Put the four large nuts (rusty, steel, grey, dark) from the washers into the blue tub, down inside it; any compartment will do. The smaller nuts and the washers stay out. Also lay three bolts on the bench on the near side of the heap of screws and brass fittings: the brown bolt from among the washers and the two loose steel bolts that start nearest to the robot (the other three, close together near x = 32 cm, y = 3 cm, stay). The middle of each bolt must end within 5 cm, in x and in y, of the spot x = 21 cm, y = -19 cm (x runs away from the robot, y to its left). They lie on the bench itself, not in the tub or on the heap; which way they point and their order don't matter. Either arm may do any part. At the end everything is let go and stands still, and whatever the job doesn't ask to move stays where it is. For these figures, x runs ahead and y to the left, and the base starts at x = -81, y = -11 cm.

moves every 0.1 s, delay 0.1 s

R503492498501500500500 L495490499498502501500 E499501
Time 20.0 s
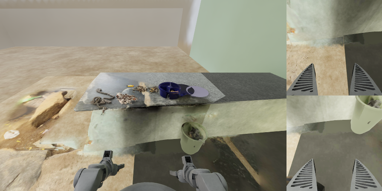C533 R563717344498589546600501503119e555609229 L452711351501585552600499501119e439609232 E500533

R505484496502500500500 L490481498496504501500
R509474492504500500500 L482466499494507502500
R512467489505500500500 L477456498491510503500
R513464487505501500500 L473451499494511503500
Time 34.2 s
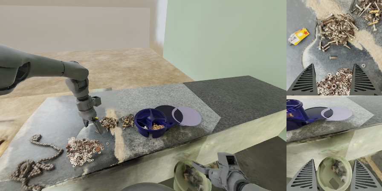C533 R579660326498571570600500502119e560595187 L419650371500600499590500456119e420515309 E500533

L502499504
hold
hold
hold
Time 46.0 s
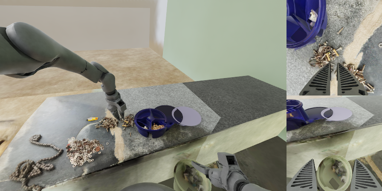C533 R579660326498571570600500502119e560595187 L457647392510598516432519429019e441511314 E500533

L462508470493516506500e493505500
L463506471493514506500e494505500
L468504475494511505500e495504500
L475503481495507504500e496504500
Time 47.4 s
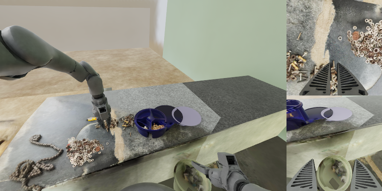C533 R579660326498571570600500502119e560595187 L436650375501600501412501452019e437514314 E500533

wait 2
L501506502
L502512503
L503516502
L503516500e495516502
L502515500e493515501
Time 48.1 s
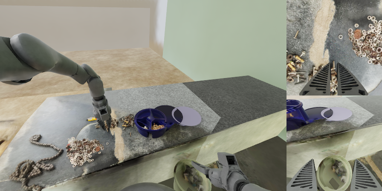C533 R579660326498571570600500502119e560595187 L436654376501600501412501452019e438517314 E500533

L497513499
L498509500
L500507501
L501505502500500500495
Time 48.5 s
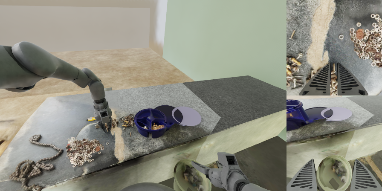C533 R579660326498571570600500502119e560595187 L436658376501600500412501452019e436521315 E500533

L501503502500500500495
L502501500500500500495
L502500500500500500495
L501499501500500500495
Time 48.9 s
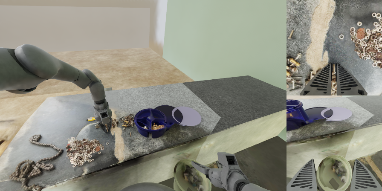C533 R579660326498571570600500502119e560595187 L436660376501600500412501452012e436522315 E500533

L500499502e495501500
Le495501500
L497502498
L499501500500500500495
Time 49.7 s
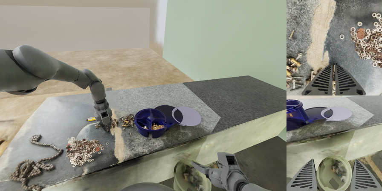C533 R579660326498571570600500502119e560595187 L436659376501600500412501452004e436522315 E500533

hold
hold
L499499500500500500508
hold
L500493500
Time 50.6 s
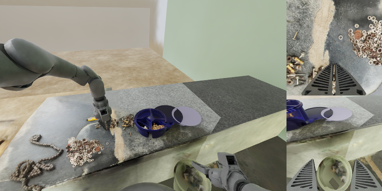C533 R579660326498571570600500502119e560595187 L436653376500600500412500452005e434518314 E500533

L501491501
L501499498
L501499498
L501499498
L501500498
hold
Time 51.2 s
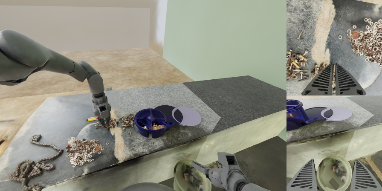C533 R579660326498571570600500502119e560595187 L436649376500600500412500452005e433514313 E500533

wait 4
L504500502501499499500e501499500
L514499507502496498500e503498500
L526497514503493496500e506497501
L537495519504490494500e510496501
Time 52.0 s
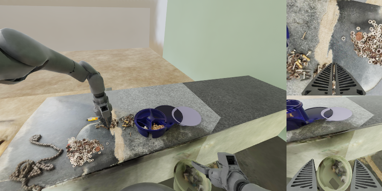C533 R579660326498571570600500502119e560595187 L440649377503600502414504449005e434513313 E500533

L544494522505487493500e512494501
L546493522505484493500e514492501
L545493520504481494500e516492500
L541494517502479495500e518492500
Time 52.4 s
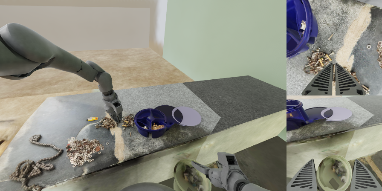C533 R579660326498571570600500502119e560595187 L456647384512599508426515435005e438512313 E500533

L536496511500477495500e519492500
L529498504499476497500e520491499
L518502496497475500500e520490498
L510505487496476502500e519491497
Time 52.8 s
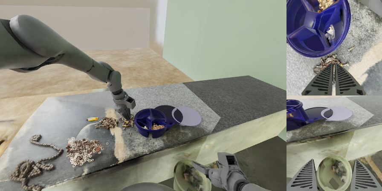C533 R579660326498571570600500502119e560595187 L472645388516598514457519412005e446508313 E500533

L502508479494477504500e518491497
L496509473493478505500e518493497
L492509469493480506500e516494497
L490507468493484506500e514494497
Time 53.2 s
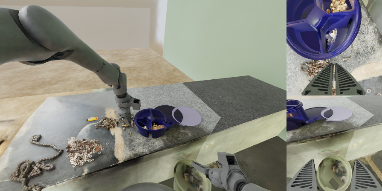C533 R579660326498571570600500502119e560595187 L474648379509599509489510401005e452505312 E500533

L490505471494487506500e512496497
L491503477495490505500e509497498
L494502485497495503500e505498499
L497501494e502500500
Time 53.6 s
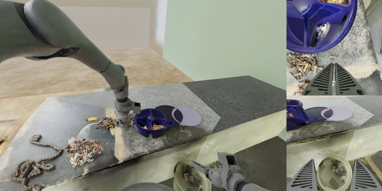C533 R579660326498571570600500502119e560595187 L471650369502600502505502400005e456503311 E500533

hold
hold
hold
hold
hold
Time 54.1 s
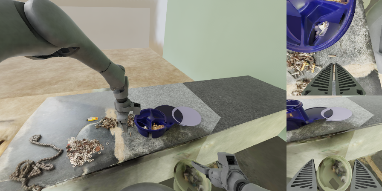C533 R579660326498571570600500502119e560595187 L471650367501600501506501400005e457503311 E500533

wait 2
L501506501
L501512501
L501516500
L501516500
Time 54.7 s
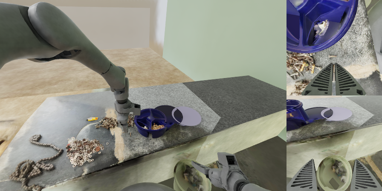C533 R579660326498571570600500502119e560595187 L471652367500600501506501400005e457504311 E500533

L502514501
L501512500
L500510500e495509504
L500507500e494507503
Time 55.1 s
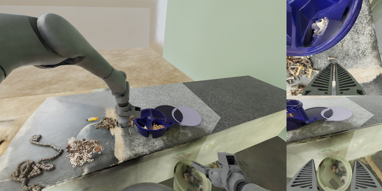C533 R579660326498571570600500502119e560595187 L471658367501600501506501400005e458508313 E500533

L498505500
L499502501500499500514
L499501501500500500509
hold
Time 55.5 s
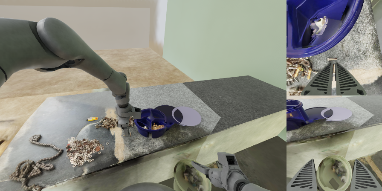C533 R579660326498571570600500502119e560595187 L471659367501600501506501400009e457510313 E500533

hold
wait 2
L500495500
L500488500
L500477500500500500521
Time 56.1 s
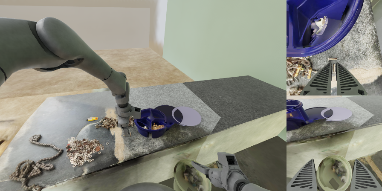C533 R579660326498571570600500502119e560595187 L471659367501600501506501400014e456509313 E500533

L500469500500500500522
L500479501500499500513
L501491502
L501499499
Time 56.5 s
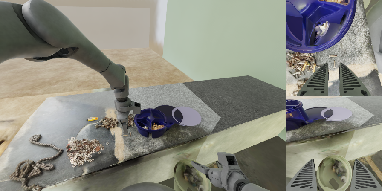C533 R579660326498571570600500502119e560595187 L471650368501600501506501400035e455503311 E500533

hold
hold
L501499501501499500500e500499500
L502499505502495498500e495499500
L502499511503490494500e488499501
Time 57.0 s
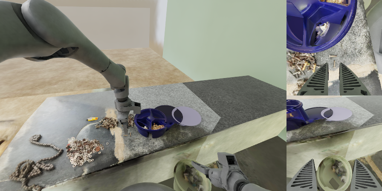C533 R579660326498571570600500502119e560595187 L471649368501600502508502400035e455503311 E500533

L500499517505485492500e481499501
L497498522507481491500e475498501
L492496525507476490500e471498500
L483495527507472490500e466499498
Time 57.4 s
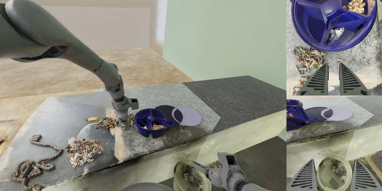C533 R579660326498571570600500502119e560595187 L472649376511599511531507405035e447502311 E500533

L473494528507469490500e463499496
L462495523506466491500e460500494
L452495518505464493500e458500492
L446497509502462495500e458502489
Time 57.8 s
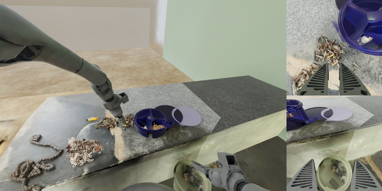C533 R579660326498571570600500502119e560595187 L461646386515595528571509430035e433502309 E500533

L441500497500462496500e458504487
L439505483497464496500e459505485
L442507472494465497500e460506483
L447507464492467498500e463507482
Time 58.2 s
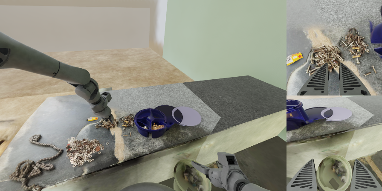C533 R579660326498571570600500502119e560595187 L438646384504595532597504476035e417503304 E500533

L457509455490471497500e466508481
L466508451489474497500e470508481
L474505453489478497500e474507482
L482504456490482497500e479507484
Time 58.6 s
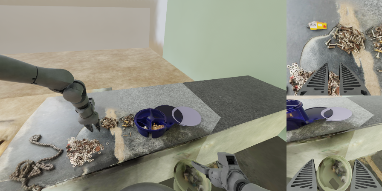C533 R579660326498571570600500502119e560595187 L422649366496598518599500517035e404506296 E500533

L488502463491486498500e483506487
L493501472493490498500e488505490
L497502482496494499500e493503494
L499502491498498500500e497502498
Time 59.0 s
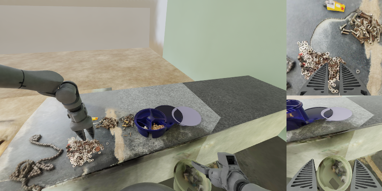C533 R579660326498571570600500502119e560595187 L418650353497600506594500534035e398508291 E500533

L499501498
hold
hold
hold
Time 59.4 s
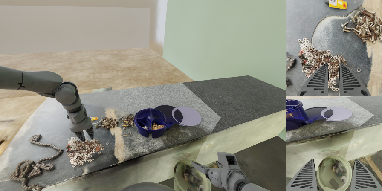C533 R579660326498571570600500502119e560595187 L417650352497600506594501535035e397508291 E500533

hold
L500506500
L501512501
L501515501
L499515501
L499513501
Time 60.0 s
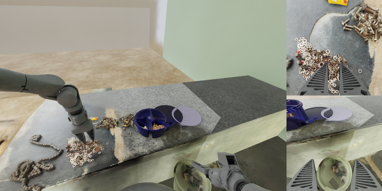C533 R579660326498571570600500502119e560595187 L418654352497600505593501535035e398510293 E500533

L499510502
L499508502
L499505502
L499502502
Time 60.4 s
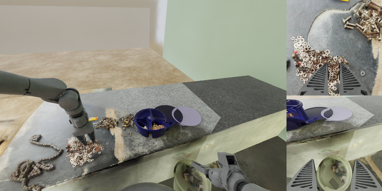C533 R579660326498571570600500502119e560595187 L418658352497600505593501536035e399512294 E500533

L499501503501500500495
L499500503501500500495
L500500501500500500495
L500500501500500500495
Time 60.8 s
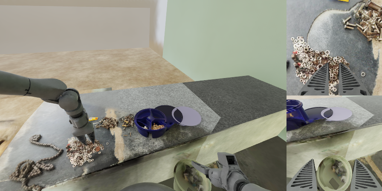C533 R579660326498571570600500502119e560595187 L417658352497600505593501535030e399512294 E500533

L500500500500500500495
L500501499500500500495
L500501500500500500495
L500500500500500500495
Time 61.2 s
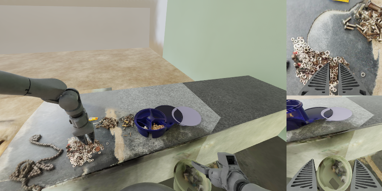C533 R579660326498571570600500502119e560595187 L417658352497600505593501536026e399512294 E500533

L500493500500500500508
L500486500
L501478499
L501473499
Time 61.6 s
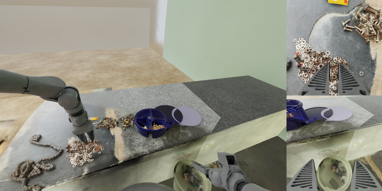C533 R579660326498571570600500502119e560595187 L417655353497600506593501535026e398510293 E500533

L500482500
L500493500
L500499497
L500500497
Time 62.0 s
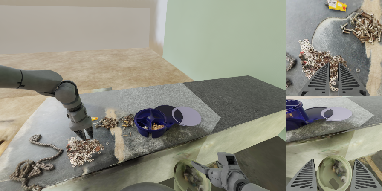C533 R579660326498571570600500502119e560595187 L417649353497600506593501535026e397507291 E500533

L500501498
L500500498
L500500499
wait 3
L501500503500501500500e504500504
L503500512500505501500e512499512
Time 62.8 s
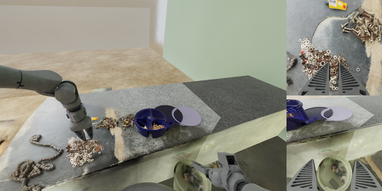C533 R579660326498571570600500502119e560595187 L417649352497600505594501535026e398507291 E500533

L507500525501510502500e523499522
L514500534501515503500e535500530
L525500538500518504500e546503534
L539501538500520503500e555506535
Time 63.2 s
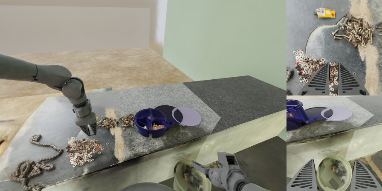C533 R579660326498571570600500502119e560595187 L422648363496600507598503521026e408507299 E500533

L553503532498521502500e561510533
L564503525497522501500e565514528
L570506515496521500500e564517521
L571507505496519499500e559518514
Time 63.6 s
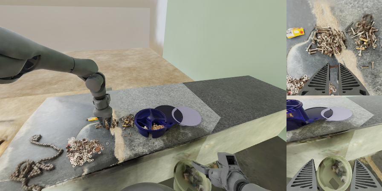C533 R579660326498571570600500502119e560595187 L443648375497600506600504493026e431511311 E500533

L565507497496515499500e551516508
L552505494497511499500e540513504
L533504495498507499500e525509501
L513502498499504500500e511505501
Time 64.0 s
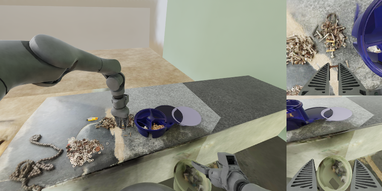C533 R579660326498571570600500502119e560595187 L466650375499600501597501474026e449516315 E500533

L503501500
hold
hold
hold
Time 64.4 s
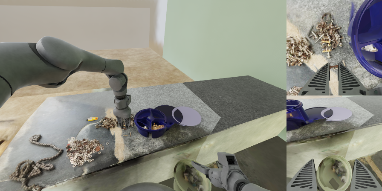C533 R579660326498571570600500502119e560595187 L468650374499600501596501472026e451517315 E500533

L501507501
L501513501
L502516501
L502515502
L501512502
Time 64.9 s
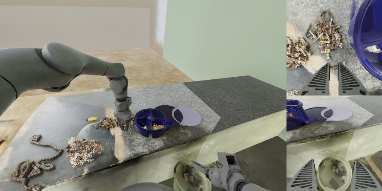C533 R579660326498571570600500502119e560595187 L468654374499600500596501472026e452520316 E500533

L501510502
L501509502
L500507501
L500504501
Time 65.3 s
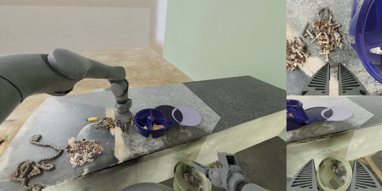C533 R579660326498571570600500502119e560595187 L469658374499600500596501472026e454523316 E500533

L499502501500500500514
L499502501500500500510
L499501501500500500505
hold
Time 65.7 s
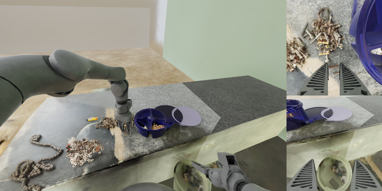C533 R579660326498571570600500502119e560595187 L469659375500600500596500472036e454524316 E500533

hold
hold
L499495500
L499489500
L500478500500499500495
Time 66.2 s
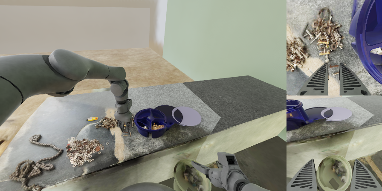C533 R579660326498571570600500502119e560595187 L469658375499600500596501472036e454524316 E500533

L501470501500499500495
L501479502501500500495e500482498
L502491502501500499495e502490499
L504497503501500499495
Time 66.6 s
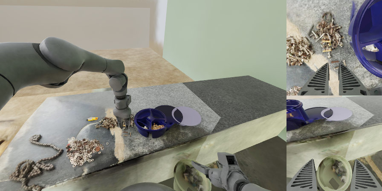C533 R579660326498571570600500502119e560595187 L468650374499600500596501472029e453517315 E500533

L503498502
L502499501
L501499502
hold
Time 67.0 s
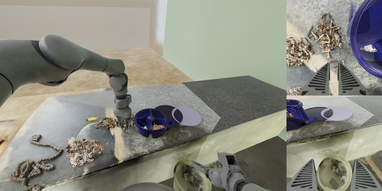C533 R579660326498571570600500502119e560595187 L468650374499600501596501472026e453516315 E500533

hold
hold
hold
L494500499e498500500
L475500496499500502500e488496500
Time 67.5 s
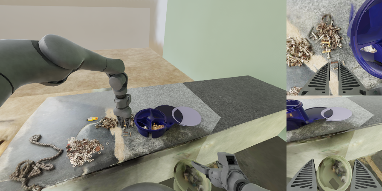C533 R579660326498571570600500502119e560595187 L468650375499600501596501472026e452516315 E500533

L451498492498500505500e474491499
L431497483497500506500e461486497
L418496474497500506500e449481492
L414494465497500505500e440478486
